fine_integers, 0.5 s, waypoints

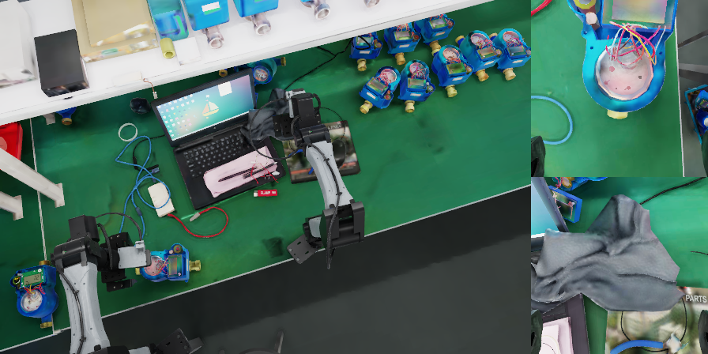R 324 -453 199, 60 -26 -75, -41 -91 -1, 97. L 244 185 188, -11 -24 -97, -90 44 -1, 98. Camera -89 -34 1274, 27 -20 -94, -60 -80 0
32450,-45269,19876,27546,-5966,10386,9725,24372,18543,18770,15454,-24714,2139,9784

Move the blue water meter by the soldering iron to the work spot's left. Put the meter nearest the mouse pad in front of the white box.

28604,-64840,19645,24822,-11512,8781,9820,24441,18108,17787,15374,-24547,1806,9820
